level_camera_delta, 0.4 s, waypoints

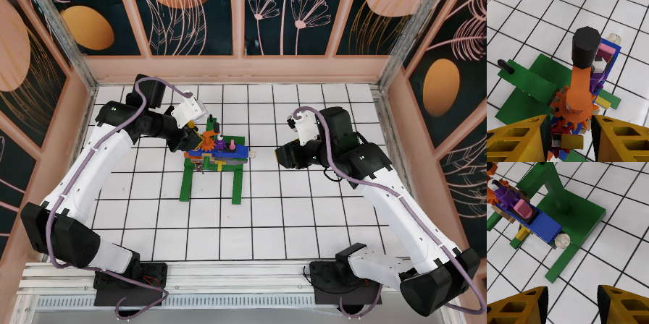R 113 698 433, -57 67 48, 78 25 58, 36. L -118 695 478, 60 74 31, 47 -1 -88, 29. Camera 967, 1 87 49, 100 -1 0

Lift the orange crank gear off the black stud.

R500500500500500500501 L514504502503510499499
